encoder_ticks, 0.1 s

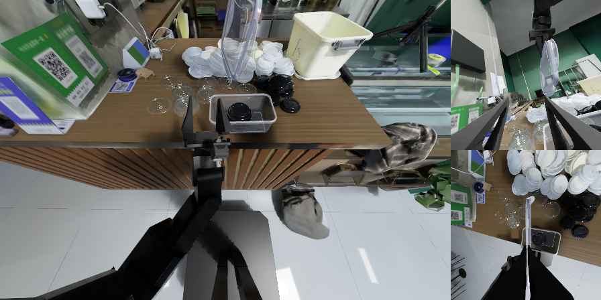R joints -113 19 81 -89 -117 -67 73, 597 -11 311, 27 32 -91, 14 -95 -29, 2. L joints -3 -5 -39 117 -43 38 -3, 445 71 151, 75 -1 67, 24 -93 -29, 60. Torso joints 15. Base. Camera 219 27 338, 50 1 -87, 0 -100 -1
766,2259,2968,1038,713,1281,2877,2,2015,1992,1602,3385,1553,2479,2010,60,15,0,0,2048

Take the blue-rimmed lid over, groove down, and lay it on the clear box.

772,2248,2946,1046,714,1275,2873,0,2017,1996,1594,3378,1564,2485,2025,60,15,0,0,2048
